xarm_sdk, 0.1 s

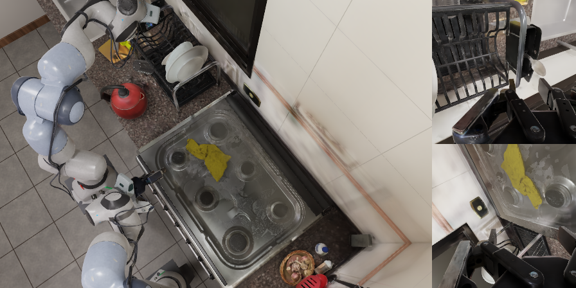R 253 112 220, 84 13 -52, -53 39 -76, 88. L 584 707 360, 29 48 -83, -2 87 49, 40. Camera 277 -265 1548, 17 24 -96, 81 -59 0
right.set_servo_cartesian([253.0, 112.4, 220.5, -124.6, 23.4, -96.3])
right.set_gripper_position(850)
left.set_servo_cartesian([584.1, 707.0, 360.1, 149.3, 15.0, 172.4])
left.set_gripper_position(390)

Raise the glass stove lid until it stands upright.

right.set_servo_cartesian([204.7, 78.7, 194.1, -117.3, 12.4, -85.0])
right.set_gripper_position(847)
left.set_servo_cartesian([584.0, 707.0, 360.0, 149.3, 14.9, 172.3])
left.set_gripper_position(387)
